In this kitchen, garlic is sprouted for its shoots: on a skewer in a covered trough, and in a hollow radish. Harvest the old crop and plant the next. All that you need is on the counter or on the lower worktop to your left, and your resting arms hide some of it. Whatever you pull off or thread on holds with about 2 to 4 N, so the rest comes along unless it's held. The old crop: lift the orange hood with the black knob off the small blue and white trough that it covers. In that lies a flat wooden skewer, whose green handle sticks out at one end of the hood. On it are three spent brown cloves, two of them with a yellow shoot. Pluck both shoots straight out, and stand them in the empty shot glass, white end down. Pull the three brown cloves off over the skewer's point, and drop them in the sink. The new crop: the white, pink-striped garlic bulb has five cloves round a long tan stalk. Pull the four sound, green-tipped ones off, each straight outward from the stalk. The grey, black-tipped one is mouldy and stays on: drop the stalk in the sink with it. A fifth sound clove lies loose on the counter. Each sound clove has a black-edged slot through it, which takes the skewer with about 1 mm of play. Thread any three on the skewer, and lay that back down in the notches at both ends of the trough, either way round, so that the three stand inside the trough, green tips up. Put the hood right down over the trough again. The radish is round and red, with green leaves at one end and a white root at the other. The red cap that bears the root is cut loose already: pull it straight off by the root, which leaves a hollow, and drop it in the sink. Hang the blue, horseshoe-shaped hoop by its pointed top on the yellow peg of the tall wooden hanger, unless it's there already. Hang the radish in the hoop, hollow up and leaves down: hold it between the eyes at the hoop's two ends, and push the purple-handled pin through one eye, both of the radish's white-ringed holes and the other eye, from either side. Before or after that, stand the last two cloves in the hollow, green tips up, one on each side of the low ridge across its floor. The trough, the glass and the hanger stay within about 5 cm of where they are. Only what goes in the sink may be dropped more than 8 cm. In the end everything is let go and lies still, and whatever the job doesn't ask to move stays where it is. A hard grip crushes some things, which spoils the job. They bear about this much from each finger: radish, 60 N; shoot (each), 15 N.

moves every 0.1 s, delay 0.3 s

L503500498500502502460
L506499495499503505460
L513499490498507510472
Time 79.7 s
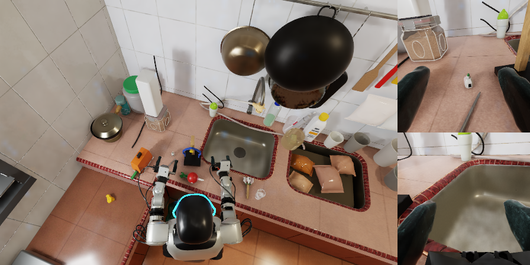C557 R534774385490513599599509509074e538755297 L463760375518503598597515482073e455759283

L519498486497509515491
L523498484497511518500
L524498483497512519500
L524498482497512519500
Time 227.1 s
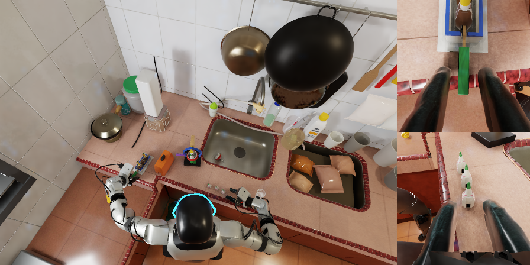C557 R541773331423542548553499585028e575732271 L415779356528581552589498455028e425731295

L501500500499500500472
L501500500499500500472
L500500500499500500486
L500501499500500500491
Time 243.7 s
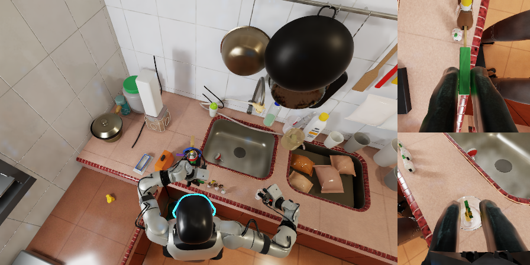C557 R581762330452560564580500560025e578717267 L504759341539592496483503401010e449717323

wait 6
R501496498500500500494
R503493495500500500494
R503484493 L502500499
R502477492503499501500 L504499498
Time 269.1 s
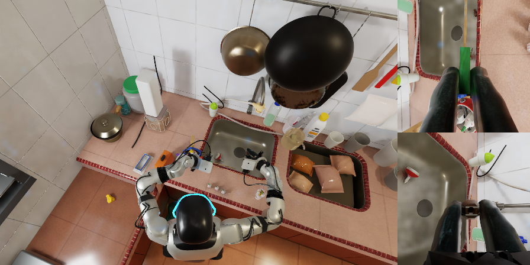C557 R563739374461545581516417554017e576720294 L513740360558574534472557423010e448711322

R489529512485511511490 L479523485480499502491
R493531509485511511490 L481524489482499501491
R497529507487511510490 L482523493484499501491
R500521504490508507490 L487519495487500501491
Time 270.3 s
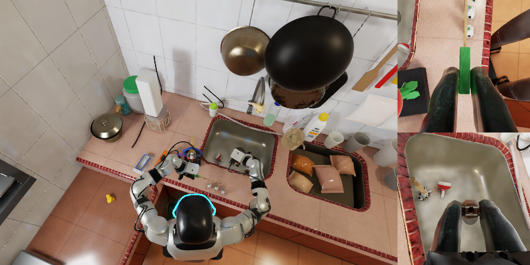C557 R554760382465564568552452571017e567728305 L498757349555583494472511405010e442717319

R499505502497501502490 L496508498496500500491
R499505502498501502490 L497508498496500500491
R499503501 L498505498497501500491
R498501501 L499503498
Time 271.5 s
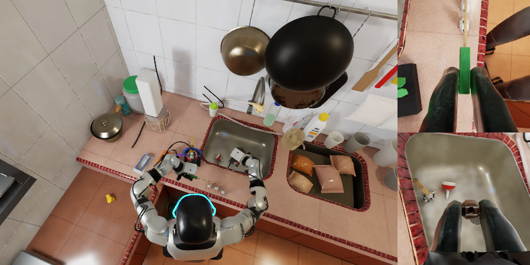C557 R553763382464566566556458572017e566729307 L496760348555583488472505404010e442719319

R501499500500500500519
hold
hold
hold
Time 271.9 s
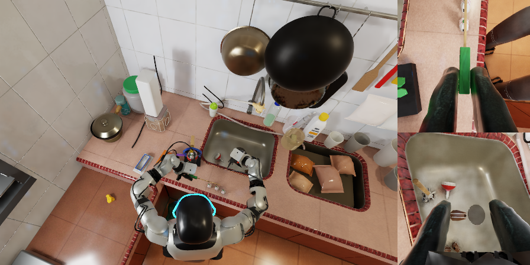C557 R553763382464566566556458572042e566729307 L496760348555583488472505404010e442719319

hold
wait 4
R497502492498499502485
R495503483497498503485
R490505471494497507491
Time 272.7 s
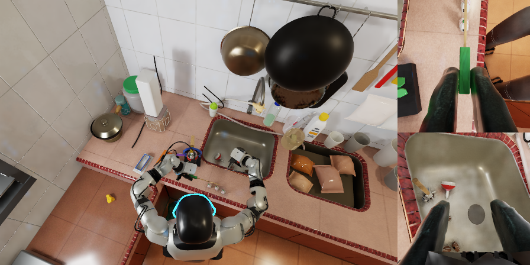C557 R553763382464566566556458572044e566729307 L496760348555583488472505404010e442719319

R487505465493495509500
R485504464493495509500
R485502464494495509500
R485502462494496510500
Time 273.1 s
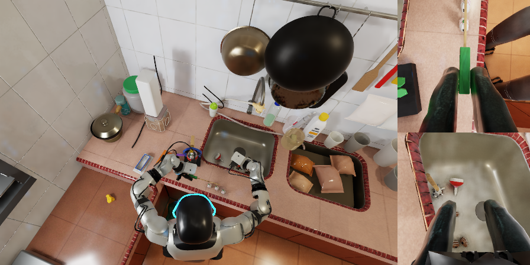C557 R553765375460568562555464575029e569729302 L496760348555583488472504404010e442719319

R486502462494496510500
R486502462494496510500
R486502463495497509500
R485503463495497509500
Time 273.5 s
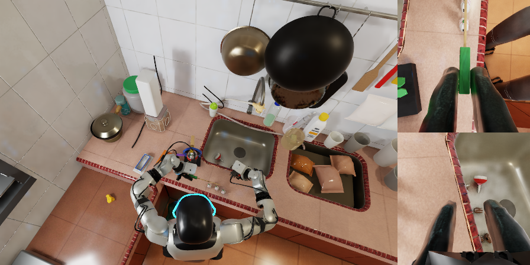C557 R550768361451569553554476581029e574729292 L496760348555583488472504404010e442719319

R485502467496497508500
R487502472497498507500
R489502477498499506500
R491502481498499505500
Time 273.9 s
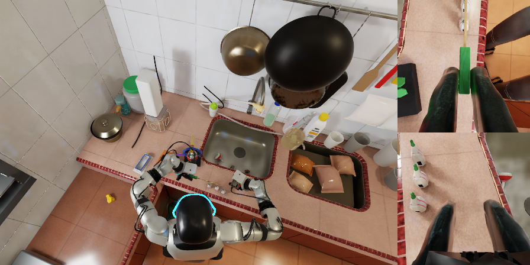C557 R547770348444569545552487584029e577727284 L496760348555583488472504404010e442719319

R493502484498499504500
R496502488498500503500
R497502490498500503500
R497503491498500502500
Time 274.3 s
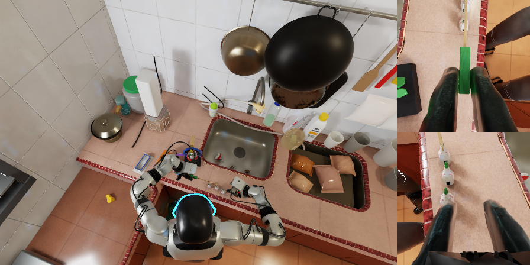C557 R543771338438566541551494586029e578725278 L496760348555583488472504404010e442719319

R497504490498500502500
R497504489498501502500
R498503491
R497502492498501502500
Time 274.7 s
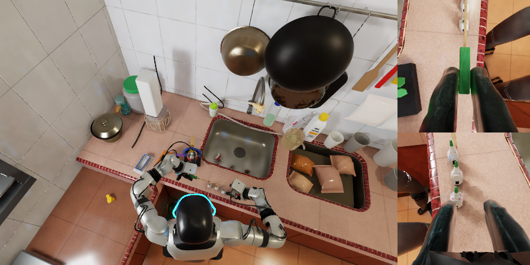C557 R542771335436566540550496587029e578725276 L496760348555583488472504404010e442719319

R498502493
R499503494
R500503495
R500503496
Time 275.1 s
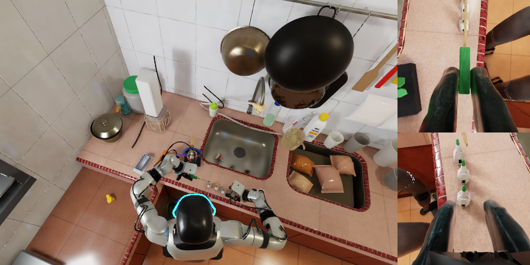C557 R541772333435565539550498587029e578724274 L496760348555583488472504404010e442719319

R500503496
R500503496
R500503496
R500501497
hold
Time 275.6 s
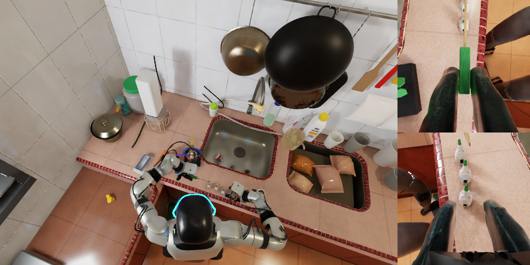C557 R541772333435565539550498587029e578724274 L496760348555583488472504404010e442719319

hold
hold
hold
R497504502
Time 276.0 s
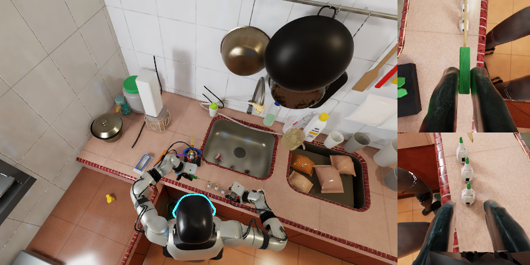C557 R541772332435565539550499586029e578724274 L496760348555583488472504404010e442719319

R495508503
R493512503
R495514502
R495512502
R496511501
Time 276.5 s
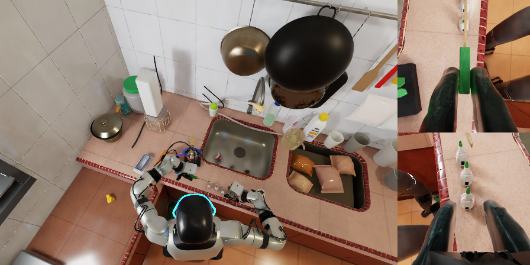C557 R539773333434564539550499586029e577726274 L496760348555583488472504404010e442719319

R496510501499501499500
R497509501
R497508501
R497507501
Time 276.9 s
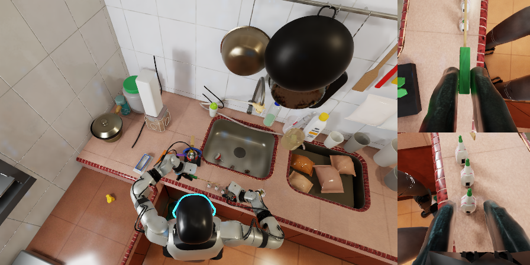C557 R537776334434564539551499586029e577729276 L496760348555583488472504404010e442719319

R498505501
R499504500
R500503500
R500502500
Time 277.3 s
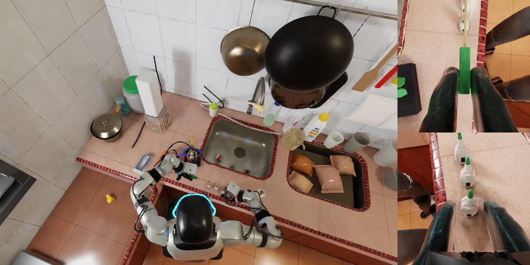C557 R536778335435564540551499586029e576730276 L496760348555583488472504404010e442719319

hold
hold
hold
hold
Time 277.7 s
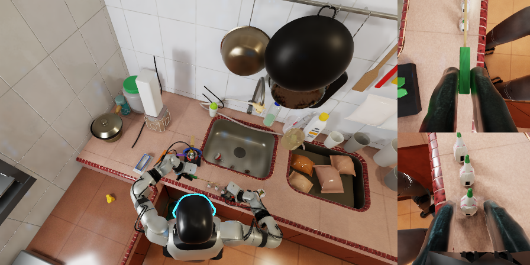C557 R536778335435565540552499586029e576731276 L496760348555583488472504404010e442719319

hold
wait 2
R500500500500500500472
R500500500500500501472
R500500500500500501484
